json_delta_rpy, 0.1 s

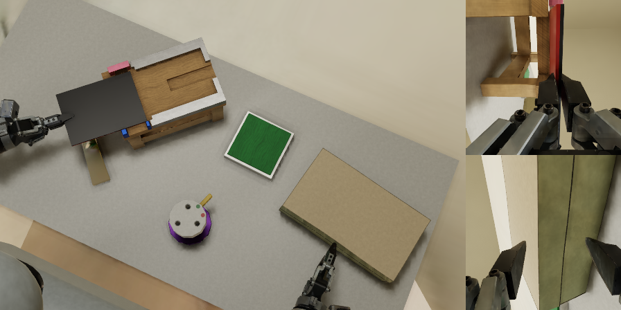R 319 -324 97, 91 -1 -42, -42 1 -91, 59. L 353 305 143, 71 -71 -5, 3 -3 100, 5. Camera 140 -180 1380, 22 10 -97, 41 -91 0

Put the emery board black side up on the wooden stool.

{"right": {"grip": 0.59}, "left": {"position": {"x": 1.4, "y": -1.4, "z": -0.2}, "grip": 0.00}}
